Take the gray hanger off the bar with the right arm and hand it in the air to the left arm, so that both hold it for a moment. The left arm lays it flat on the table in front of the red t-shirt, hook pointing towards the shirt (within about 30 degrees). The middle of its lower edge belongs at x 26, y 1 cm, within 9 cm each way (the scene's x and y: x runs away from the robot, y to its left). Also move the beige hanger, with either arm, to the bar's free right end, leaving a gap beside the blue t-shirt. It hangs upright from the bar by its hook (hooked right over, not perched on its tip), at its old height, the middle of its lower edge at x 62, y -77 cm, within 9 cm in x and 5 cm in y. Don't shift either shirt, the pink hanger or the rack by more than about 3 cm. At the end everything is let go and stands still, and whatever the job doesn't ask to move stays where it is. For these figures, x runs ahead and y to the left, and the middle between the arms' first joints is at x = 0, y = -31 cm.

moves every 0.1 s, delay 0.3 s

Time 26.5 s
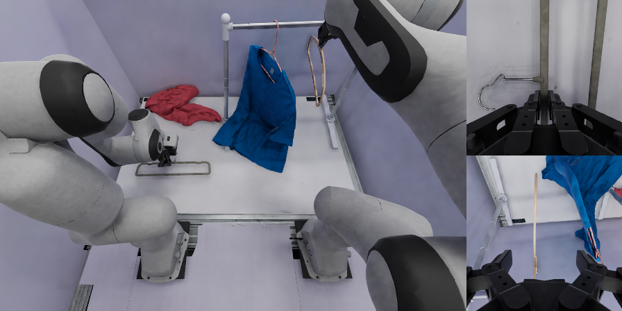C560 R573588393500587549400497506083e564557245 L420708359500600498504498400010e428550300

R510508500500504498500 L495511505
R509509499500503499500 L495508505
R508509498 L495505505
R506509498 L496503505
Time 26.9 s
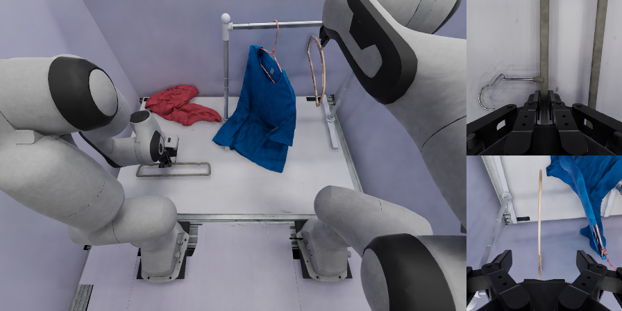C560 R575587394504586550400499509083e563557245 L420710359500600498504498400010e427552304

R506509497 L496501505
R506509498 L496501505
R505508498 L497501504
R503505499 L498501502
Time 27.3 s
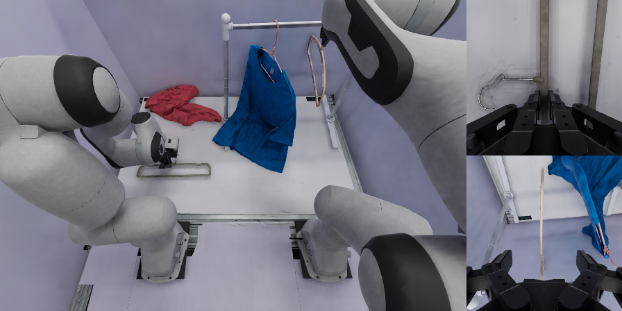C560 R576587394505586551400500510083e562557245 L419712359500600498504498400010e427553306

R501502499
L502500501
L503500500
L502500500
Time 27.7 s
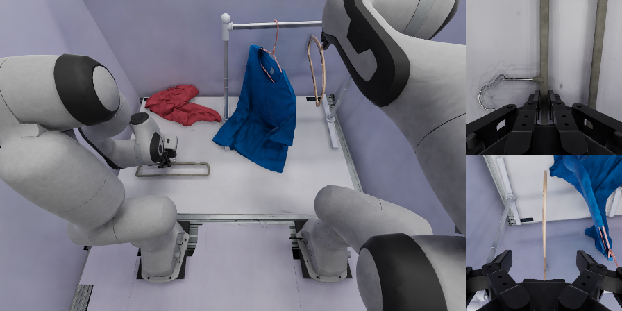C560 R577590394506586550401500511083e562557245 L418712360500600500503500400010e426553306

hold
hold
hold
hold
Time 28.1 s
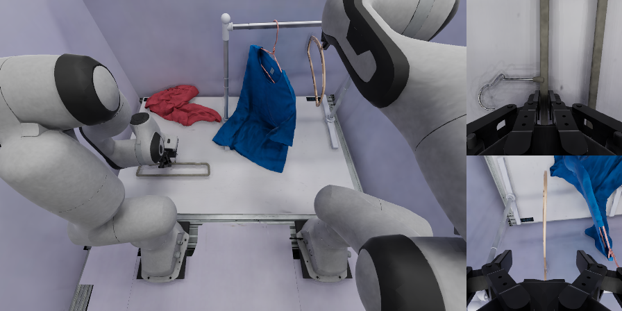C560 R577589393506586550401500511083e561558245 L419712360500600500503500400010e426553307

R500507505 L500500500499500500526
R501513510 L500500500499500500526
R502525518498500500478 L500494500499500500525
R503534526498500501478 L500489500499500500516
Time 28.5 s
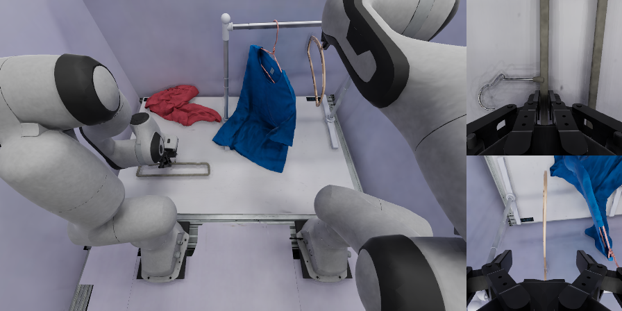C560 R577589393506586550401500511083e561557245 L418712360500600500503500400011e426553307

R503536528497500501483 L500485499499500500507
R503539531497500501476 L500472498499500500509
R503540532497500501484 L501460497499500500509
R503538530498500501487 L500453497499500500506
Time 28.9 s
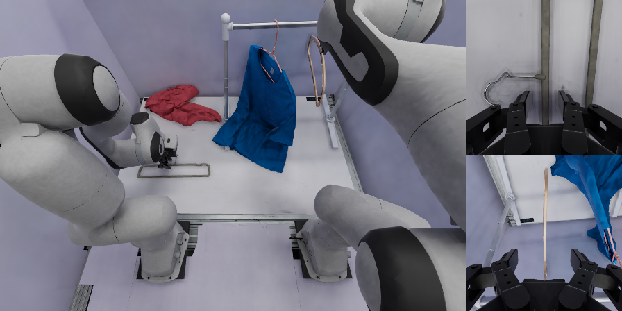C560 R578595397506587550401501511065e562556248 L418712361500600500503500400036e427553306

R502533526498500501490 L500446496500500500518
R502529522499500501493 L500443494500500501518
R502525520 L500441492500500501515
R501517514 L500455490500500501506
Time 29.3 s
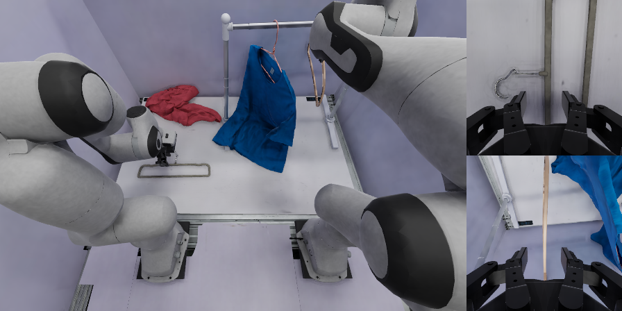C560 R579607405506588548401500511043e563552256 L419704362500600500503500400047e428550297

R501515511 L499457490499500501515
R501512510 L499461489499500501515
R501511509 L499463488498499501512
R501510508 L498466490
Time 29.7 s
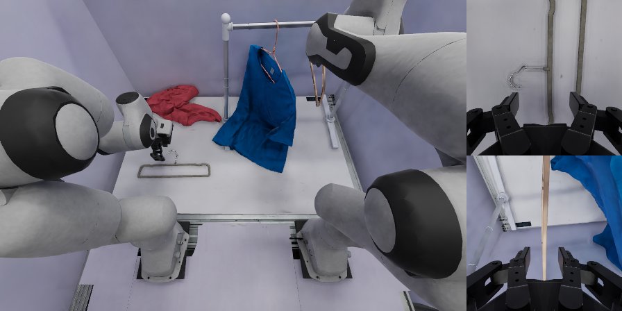C560 R579614409505588547401500511037e565550262 L419690363501600501503501400065e430547280

R501508507 L498470491499499501506
R501506505 L497474492499499502506
R500504504 L497478492
R500503504 L497484492
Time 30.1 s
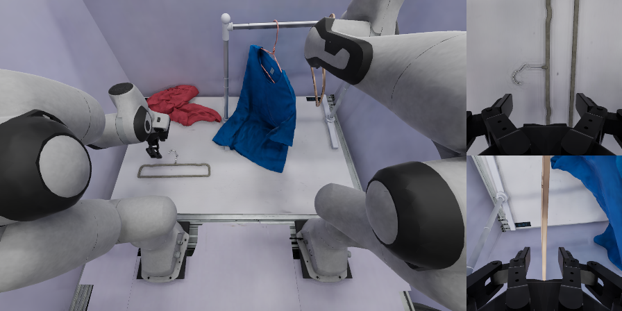C560 R579616411505588547401500511037e566550264 L419681362501600501503500400080e431547270

R500502504 L497489492
R500502503 L497493492
R500502503 L497495492
R500501503 L497495494
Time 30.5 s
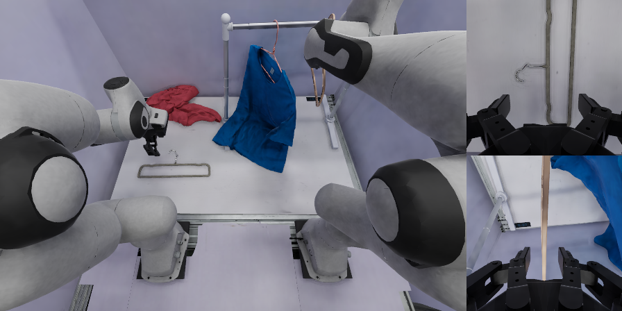C560 R579617411505588547401500511037e566550265 L419676362501600501503501400085e432548264

R500500502500500500463 L497496496
R500499502500499500463 L498498498
R500498501500499500467
R500498501500499500477
